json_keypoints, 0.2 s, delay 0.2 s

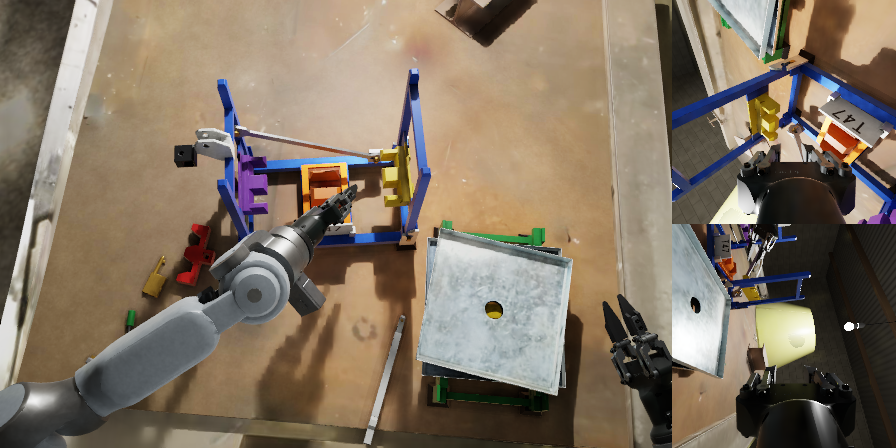R 376 -330 234, 91 41 0, 4 -10 99, 41. L 554 71 147, 73 -40 -56, -19 66 -72, 32. Camera 156 56 1149, 32 3 -95, 8 -100 0
{"right": {"points": [266.8, -379.4, 234.1, 374.8, -327.0, 203.9, 377.5, -332.8, 264.3]}, "left": {"points": [466.4, 118.8, 213.8, 548.6, 88.0, 128.0, 558.6, 53.8, 165.5]}}

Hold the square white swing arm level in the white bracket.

{"right": {"points": [267.1, -379.3, 234.1, 375.0, -326.8, 203.9, 377.7, -332.6, 264.3]}, "left": {"points": [427.3, 76.0, 247.0, 474.3, 51.3, 136.2, 483.8, 6.6, 162.9]}}
